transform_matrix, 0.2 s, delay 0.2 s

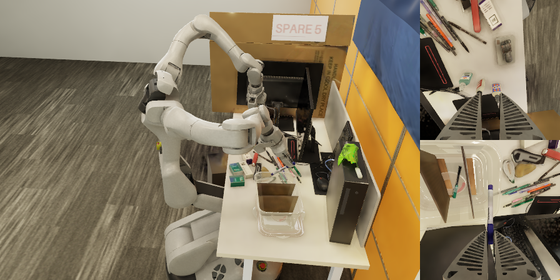R 255 -169 223, 55 6 -83, 23 95 23, 12. L 252 319 195, 18 29 -94, -86 52 -1, 37. Base. Camera -363 -1379 1245, 17 81 -56, 98 -20 0
right matrix: -0.798 0.235 0.554 0.255 0.320 0.945 0.061 -0.169 -0.510 0.226 -0.830 0.223; gripper: 0.012
left matrix: -0.485 -0.855 0.182 0.252 -0.804 0.518 0.291 0.319 -0.344 -0.005 -0.939 0.195; gripper: 0.037
base: 0.000 0.000 0.000

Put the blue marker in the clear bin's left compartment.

right matrix: -0.714 0.093 0.694 0.260 0.106 0.994 -0.023 -0.165 -0.692 0.057 -0.720 0.188; gripper: 0.000
left matrix: -0.484 -0.856 0.183 0.252 -0.805 0.517 0.290 0.319 -0.343 -0.007 -0.939 0.195; gripper: 0.038
